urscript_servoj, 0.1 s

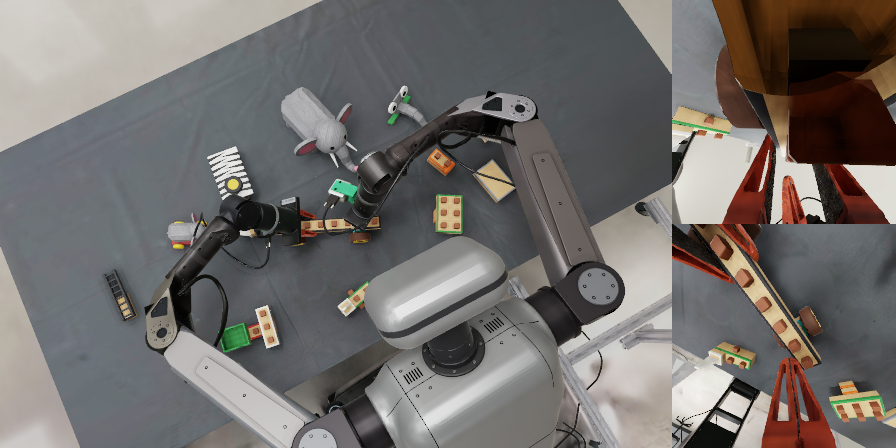R joints 31 159 -63 -7 -81 67, 342 -38 128, -9 17 -98, 46 -87 -19, 0. L joints -22 150 -86 -14 59 -118, 397 66 76, -25 -55 -79, 90 -44 2, 31. Camera 151 139 1281, 18 -10 -98, -49 -87 0
servoj([0.5441, 2.7675, -1.0997, -0.1276, -1.4153, 1.1681]) # right
rq_move(255) # right
servoj([-0.3843, 2.6109, -1.4923, -0.2415, 1.0233, -2.0520]) # left
rq_move(175) # left

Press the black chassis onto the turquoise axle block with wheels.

servoj([-0.3825, 2.6199, -1.5172, -0.2593, 1.0352, -2.0275]) # left
rq_move(208) # left
